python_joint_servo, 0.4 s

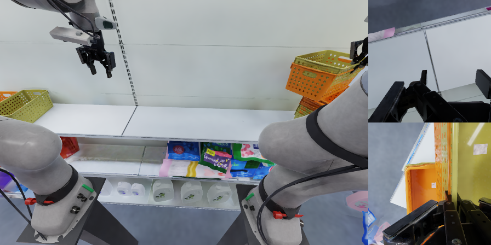R joints -19 -14 -23 -117 3 103 16, 371 -690 380, 9 12 -99, 84 53 14, 6. L joints -13 -33 -2 -140 4 105 -3, 360 300 339, -1 9 -100, 21 97 9, 70. Camera -227 -74 622, 74 4 -68, 5 -100 0
right.servo_j([-0.333, -0.247, -0.398, -2.035, 0.056, 1.806, 0.271])
right.gripper.move(0.006)
left.servo_j([-0.227, -0.571, -0.028, -2.436, 0.068, 1.838, -0.055])
left.gripper.move(0.070)

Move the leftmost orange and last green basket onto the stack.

right.servo_j([-0.354, -0.193, -0.441, -1.959, 0.064, 1.804, 0.244])
right.gripper.move(0.000)
